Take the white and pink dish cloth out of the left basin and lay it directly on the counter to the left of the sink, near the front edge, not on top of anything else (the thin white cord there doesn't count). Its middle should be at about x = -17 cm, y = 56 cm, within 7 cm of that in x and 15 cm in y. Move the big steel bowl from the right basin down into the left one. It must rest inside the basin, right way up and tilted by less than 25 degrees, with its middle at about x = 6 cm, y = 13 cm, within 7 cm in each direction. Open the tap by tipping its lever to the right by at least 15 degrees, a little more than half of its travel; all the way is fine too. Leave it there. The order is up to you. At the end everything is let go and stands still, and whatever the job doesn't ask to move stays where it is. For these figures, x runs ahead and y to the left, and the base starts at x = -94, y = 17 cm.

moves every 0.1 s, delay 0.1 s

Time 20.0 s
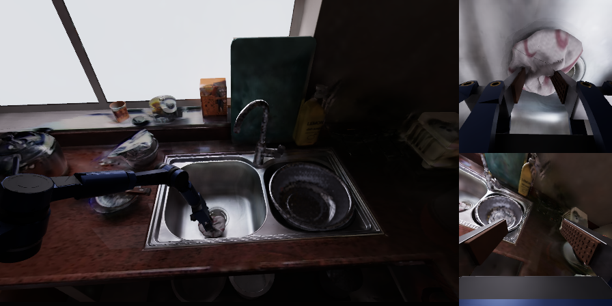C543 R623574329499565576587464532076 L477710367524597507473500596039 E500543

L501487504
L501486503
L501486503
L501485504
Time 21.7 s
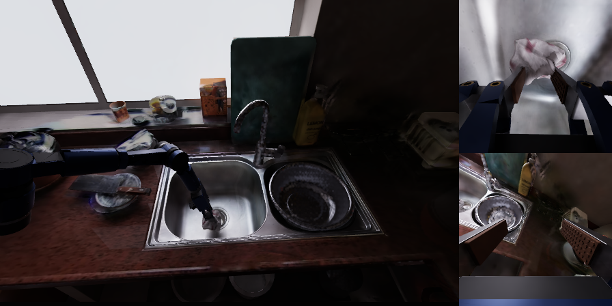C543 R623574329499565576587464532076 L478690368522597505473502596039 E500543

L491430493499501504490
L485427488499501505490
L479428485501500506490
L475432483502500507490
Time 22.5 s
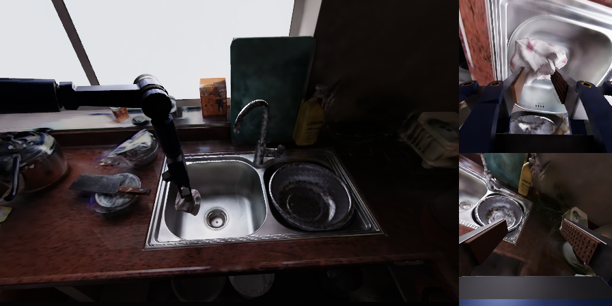C543 R623574329499565576587464532076 L462639355506600505473497596039 E500543

L495492498
L498498500
hold
hold
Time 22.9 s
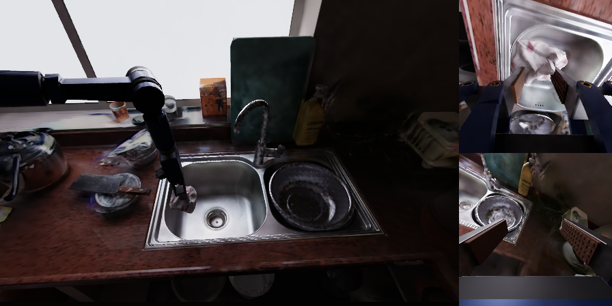C543 R623574329499565576587464532076 L460635354505600506473496596039 E500543

hold
hold
hold
hold
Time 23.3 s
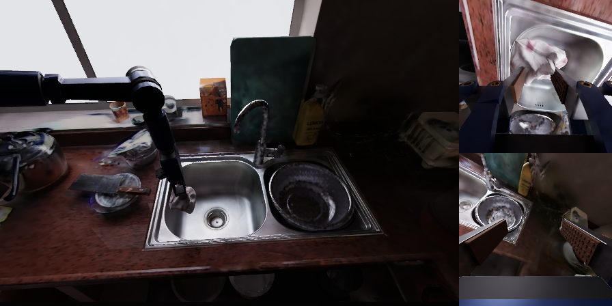C543 R623574329499565576587464532076 L460635354505600506473496596039 E500543

hold
hold
hold
hold
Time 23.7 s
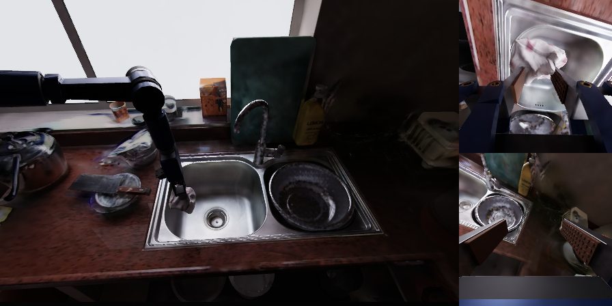C543 R623574329499565576587464532076 L460635354505600506473496596039 E500543

hold
hold
hold
hold
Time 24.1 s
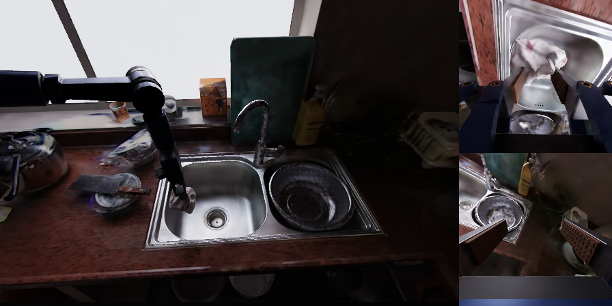C543 R623574329499565576587464532076 L460635354505600506473496596039 E500543

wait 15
L496501500
L486502501
L471503502
L456504502
L444506499
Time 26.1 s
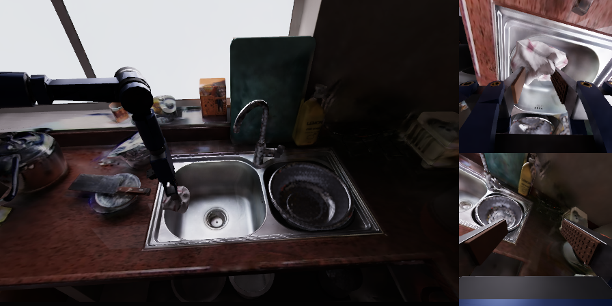C543 R623574329499565576587464532076 L451636354505600506473496596039 E500543

L436507495499498500490
L431506489
L428506483
L429505477500499501490
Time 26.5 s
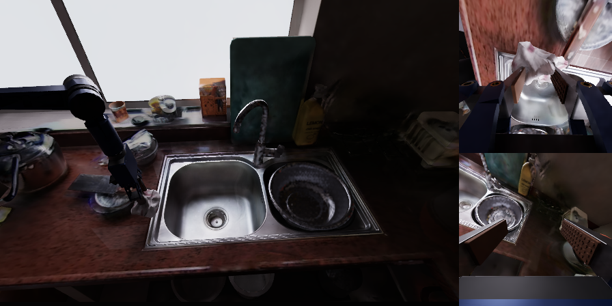C543 R623574329499565576587464532076 L425639350505600505473497596039 E500543

L433504472
L439502469500499502490
L447501468500499503490
L457500469
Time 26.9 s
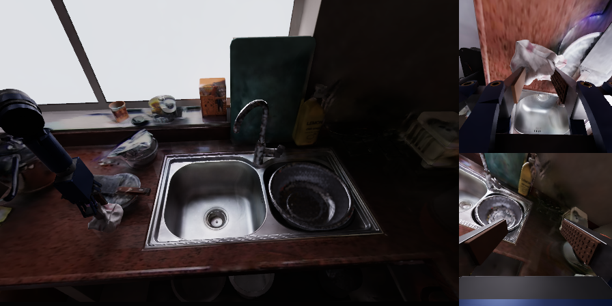C543 R623574329499565576587464532076 L398640338503600505473496596039 E500543

L466499473500499502490
L475499479
L486499487
L494500495
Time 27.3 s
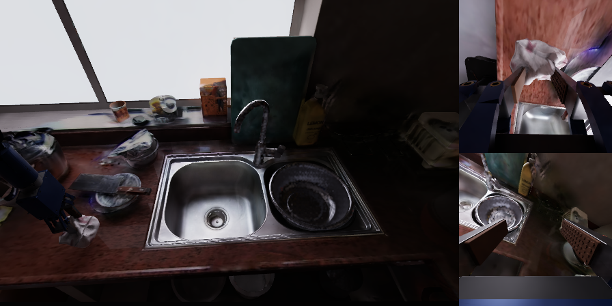C543 R623574329499565576587464532076 L386640328501600505472495596039 E500543

hold
hold
hold
hold
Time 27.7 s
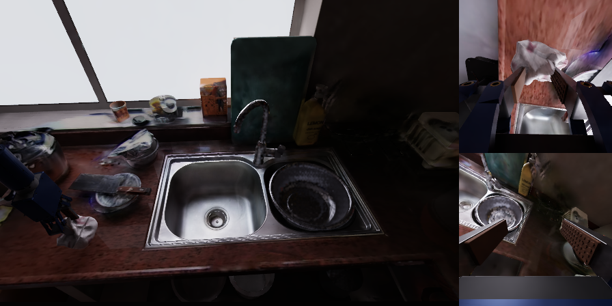C543 R623574329499565576587464532076 L385640327500600505472495596039 E500543

R500500500500500500486 L500506500
R500500500500500500486 L500512500
R500500500500500500489 L500513499
L500511499
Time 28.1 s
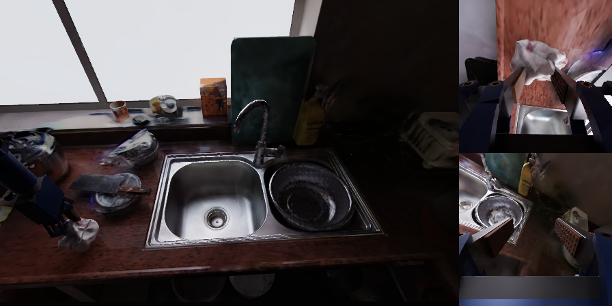C543 R623574329499565576587464532061 L385643327501600505473495596039 E500543

R500500500500500500488 L500510499
R500500500500500500488 L500510500
R500500500500500500491 L500510500
L500509499
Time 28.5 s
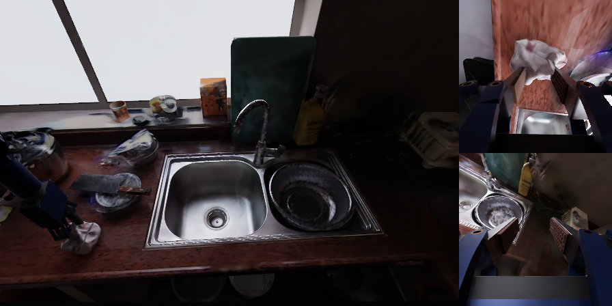C543 R623574329499565576587464532048 L385647327501600505473495596039 E500543

L500508499
L500507500
L500506500
L500504499
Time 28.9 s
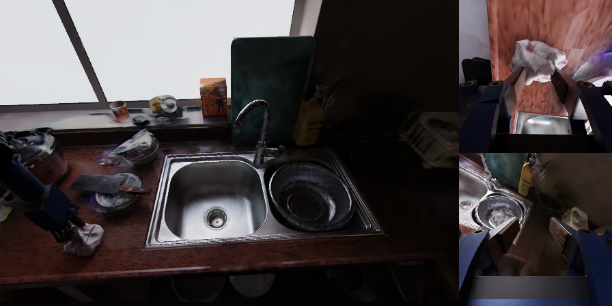C543 R623574329499565576587464532047 L385650327501600505473495596039 E500543

R500500500500500500487 L499504499
R500500500500500500487 L500504500
R500500500500500500491 L500504500
L500504500
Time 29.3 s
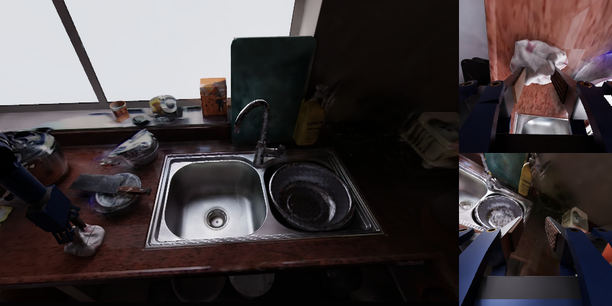C543 R623574329499565576587464532034 L385652327501600505473495596039 E500543

L500504500
L500503500
L500503500
L500503500
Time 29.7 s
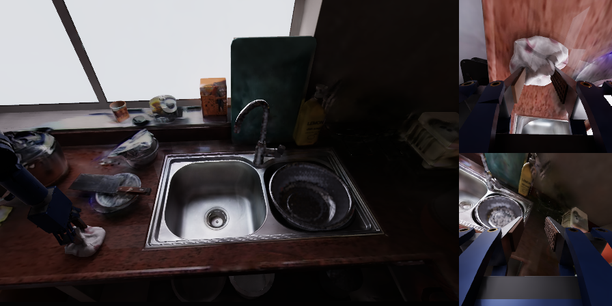C543 R623574329499565576587464532033 L385653327501600505473495596039 E500543

L500503500
L500502500
L500502500
L500502500
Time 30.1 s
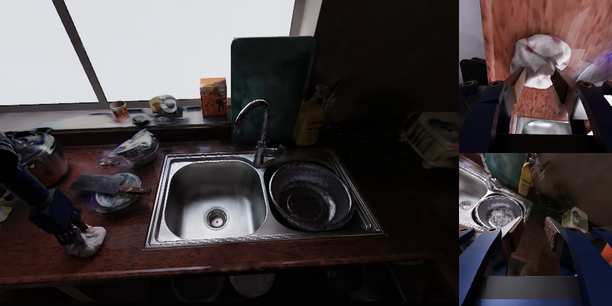C543 R623574329499565576587464532033 L385654327501600505473495596039 E500543

L500503499
L500503499
L500503500
L500502500
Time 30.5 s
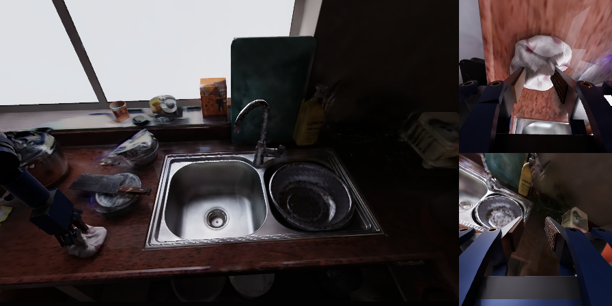C543 R623574329499565576587464532033 L385655327501600505473495596039 E500543

L500502500
hold
hold
hold
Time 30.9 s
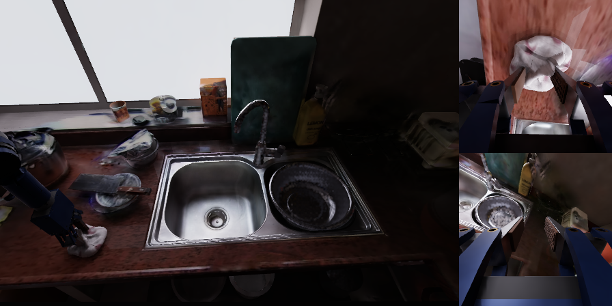C543 R623574329499565576587464532033 L385656327501600505473495596039 E500543

hold
L500500500500500501537
L500500500500500501537
L500500500500500500534
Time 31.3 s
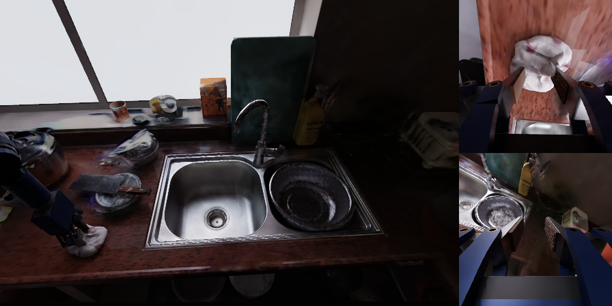C543 R623574329499565576587464532033 L385656327500600505473495596050 E500543

L500500500500500500515
hold
hold
hold
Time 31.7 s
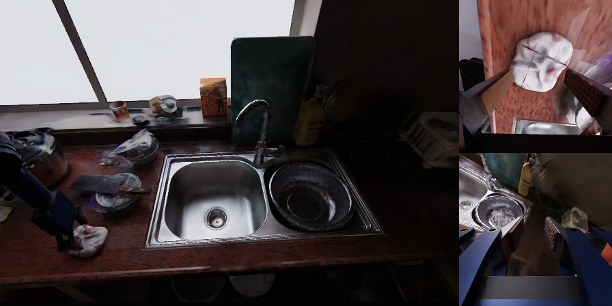C543 R623574329499565576587464532033 L385656327500600505473495596074 E500543

hold
L500494500
L500488500
L499486501
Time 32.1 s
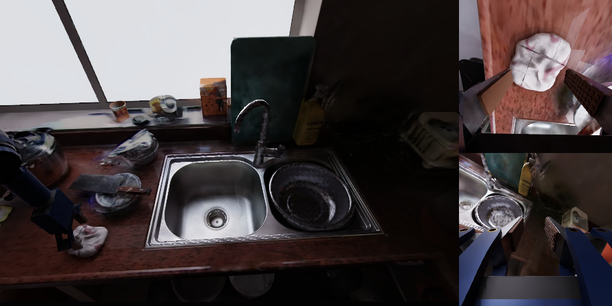C543 R623574329499565576587464532033 L385654328500600505472495596074 E500543

L500487501
L500487501
L500486501
L500486501
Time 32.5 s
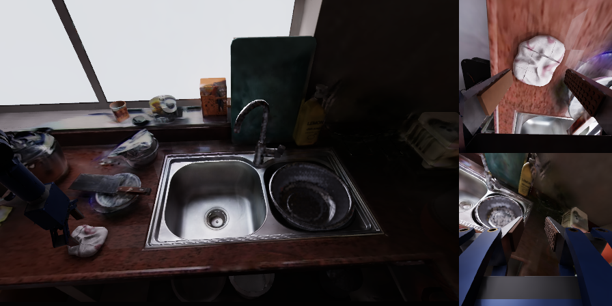C543 R623574329499565576587464532033 L385649328500600505472495596074 E500543

L500486501
L500490501
L500490501
L500488500
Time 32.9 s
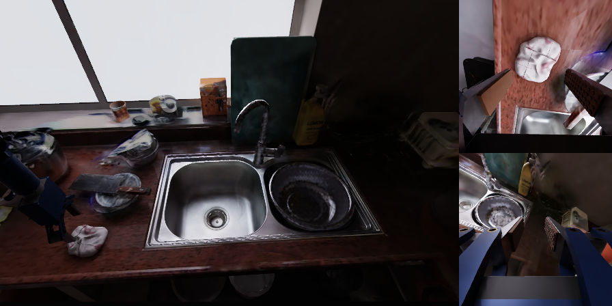C543 R623574329499565576587464532033 L385644328500600505472495596074 E500543

L501486500
L500487501
L500493501
L500498501
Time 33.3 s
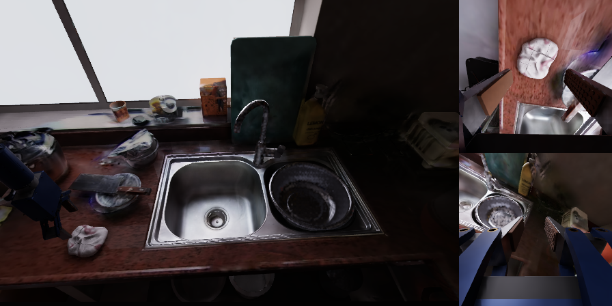C543 R623574329499565576587464532033 L385639328500600505472495596074 E500543

hold
hold
R501500501
R505499502500501500500
R509497504499502499500
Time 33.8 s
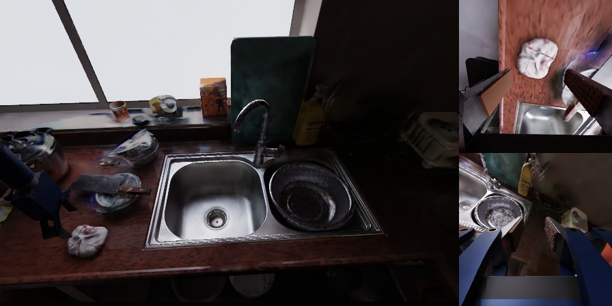C543 R623574329499565576587464532033 L385639328500600505472495596074 E500543

R512495507499503499500
R514496508499503499500
R512496510498502500500
R508496512497502501500
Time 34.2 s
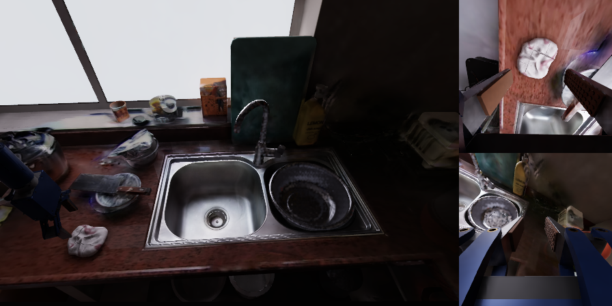C543 R628571332502565576589464528033 L385639328500600505472495596074 E500543

R505499514496502501500
R500502517496501503500
R494506518495501505500
R490511518493502507500
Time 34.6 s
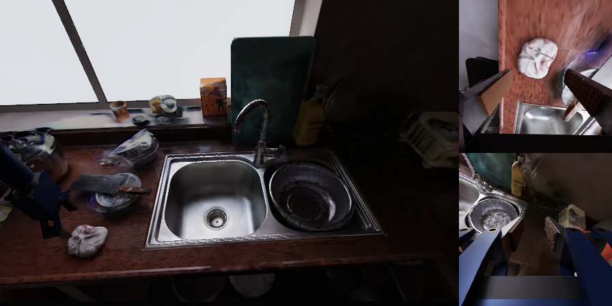C543 R629570339501568573591469527033 L385639328500600505472495596074 E500543

R486516518492501509500
R484520517492502510500
R483523515492503510500
R483525514492503509500
